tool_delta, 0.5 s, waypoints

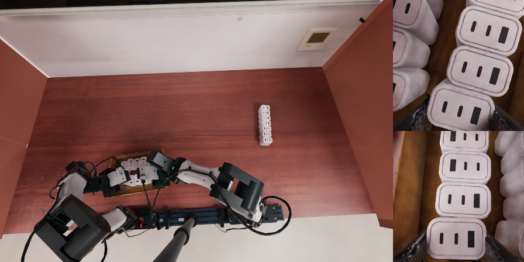R -191 865 109, -60 80 -11, -17 1 99, 43. L -320 869 97, 43 89 19, 38 1 -93, 44. Camera 915, 0 93 36, 100 0 0

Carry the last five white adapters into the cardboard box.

R500509497497501501510 L498503500500500497515
